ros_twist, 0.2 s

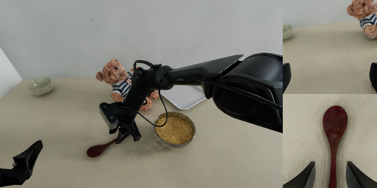R 285 91 46, -25 46 -85, 83 56 7, 39. L 178 291 175, 95 -3 -30, -7 -99 -11, 100. Camera 5 -13 459, 77 2 -64, 0 -100 -4

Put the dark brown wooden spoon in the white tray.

right_twist: {linear: {x: -0.008, y: 0.044, z: -0.060}, angular: {x: 0.00, y: -0.01, z: -0.03}}
right_gripper: {position: 0.033}
left_twist: {linear: {x: 0.000, y: 0.000, z: 0.000}, angular: {x: 0.00, y: 0.00, z: 0.00}}
left_gripper: {position: 0.100}
